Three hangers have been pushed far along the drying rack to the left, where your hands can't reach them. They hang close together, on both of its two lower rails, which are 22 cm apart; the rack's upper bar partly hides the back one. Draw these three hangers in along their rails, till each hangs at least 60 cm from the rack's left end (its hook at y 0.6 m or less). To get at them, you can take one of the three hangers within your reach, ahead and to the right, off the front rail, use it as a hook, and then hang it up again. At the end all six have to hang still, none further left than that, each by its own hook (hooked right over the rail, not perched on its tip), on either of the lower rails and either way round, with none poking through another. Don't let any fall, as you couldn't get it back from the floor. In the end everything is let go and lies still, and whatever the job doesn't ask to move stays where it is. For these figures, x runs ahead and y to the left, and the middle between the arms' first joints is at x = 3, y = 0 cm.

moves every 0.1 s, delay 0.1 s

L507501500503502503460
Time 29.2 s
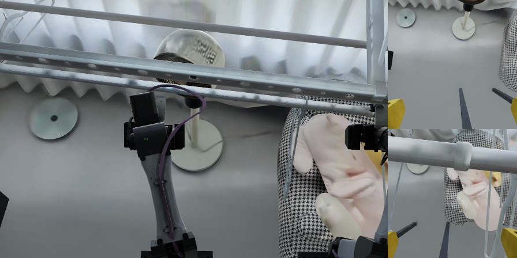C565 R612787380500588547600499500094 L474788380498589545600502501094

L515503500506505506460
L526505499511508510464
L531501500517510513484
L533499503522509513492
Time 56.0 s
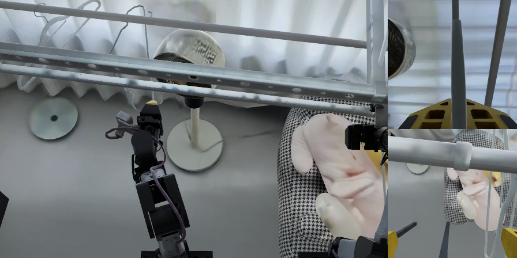C565 R612787380500588547600499500094 L470816420509505599498400505006

L519485495503507501495
L496485494503505502495
L478486493502503502495
L464488488502499501495
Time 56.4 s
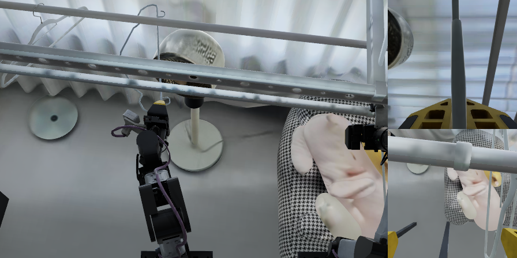C565 R612787380500588547600499500094 L473815419514505599498400505006

L461488484502496502495
L472489483502498502495
L473488482503494502495
L470488480503490503495
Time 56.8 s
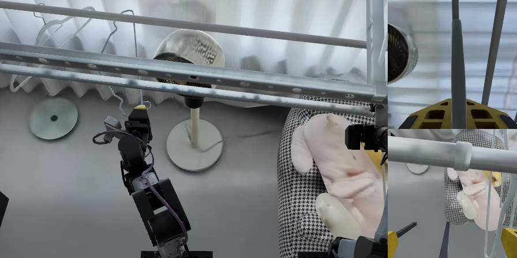C565 R612787380500588547600499500094 L460814415507506600497400506006

L469490480502487503495
L466489477503484503495
L464488474503482503495
L467490474503482503495
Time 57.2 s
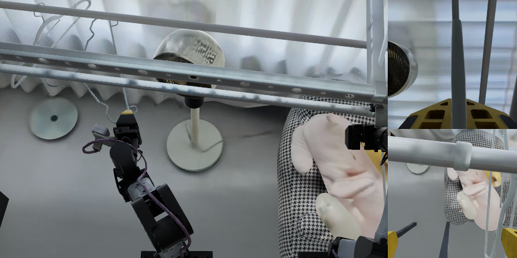C565 R612787380500588547600499500094 L450813409495504600498400504006

L465488473503480503495
L464489471503479503495
L469490475503481503495
L467489474503479503495
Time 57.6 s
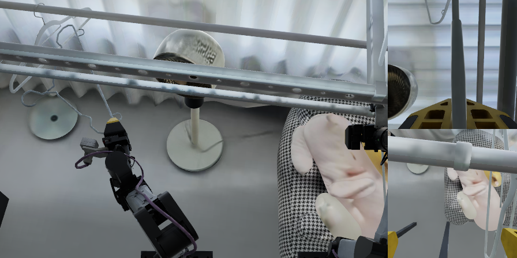C565 R612787380500588547600499500094 L439811402476503597499400502006

L466488473503478503495
L471488476503481503495
L467486475503480503495
L465485476503479503495
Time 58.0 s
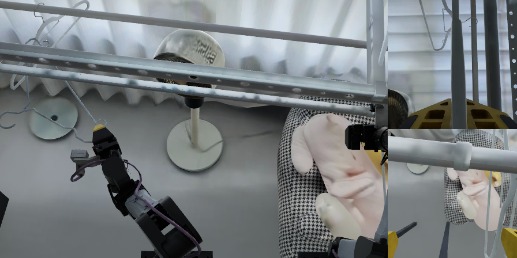C565 R612787380500588547600499500094 L430809396458501591500400501006

L469486478503481503495
L466485477503479503495
L462483477503477503495
L467483480503481503495
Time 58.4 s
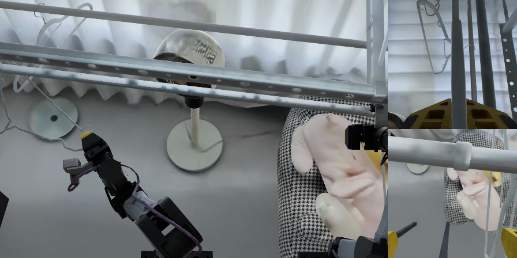C565 R612787380500588547600499500094 L421809390442500582500400500006

L462483482502480502495
L458487484501479501495
L461490486501481500495
L459492492501482500495
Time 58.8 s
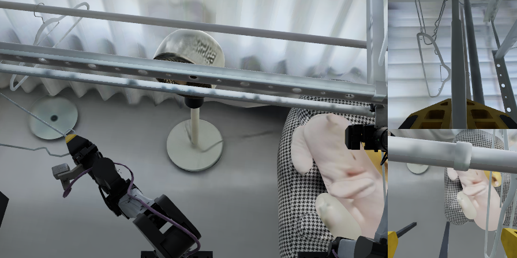C565 R612787380500588547600499500094 L410805385428498569501400499006

L457492497501484500495
L452490502501485500495
L465491500501489500495
L472491505501494501495
